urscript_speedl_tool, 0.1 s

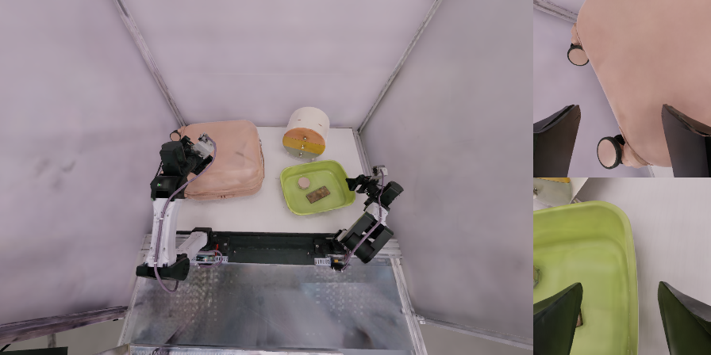R 434 837 460, -25 25 94, 96 22 19, 64. L -293 622 456, 5 44 90, 69 63 -35, 69. Camera 969, 0 87 49, 100 0 0

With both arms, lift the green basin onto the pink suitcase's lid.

speedl(in_tool([0.000, 0.000, 0.000, 0.00, 0.00, 0.00]), a=5) # right
rq_move(66) # right
speedl(in_tool([0.035, 0.063, -0.004, -0.02, -0.14, -0.28]), a=5) # left
rq_move(66) # left
